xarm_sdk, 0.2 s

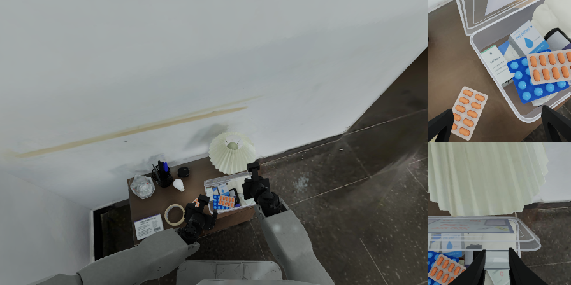R 469 -76 189, 68 15 -71, 23 -97 1, 22. L 379 112 89, 67 -21 -71, -32 -95 -2, 84. Base. Camera 159 59 1020, 51 1 -86, 1 -100 -1
right.set_servo_cartesian([469.3, -76.0, 189.0, 179.0, -44.6, 14.1])
right.set_gripper_position(208)
left.set_servo_cartesian([378.6, 112.0, 89.4, -178.0, -44.5, -20.1])
left.set_gripper_position(798)
base.move(0.0, 0.0, 0.0)

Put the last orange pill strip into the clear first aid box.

right.set_servo_cartesian([467.2, -73.4, 186.1, 179.1, -44.4, 14.4])
right.set_gripper_position(166)
left.set_servo_cartesian([368.0, 118.4, 77.7, -179.3, -39.5, -24.4])
left.set_gripper_position(730)
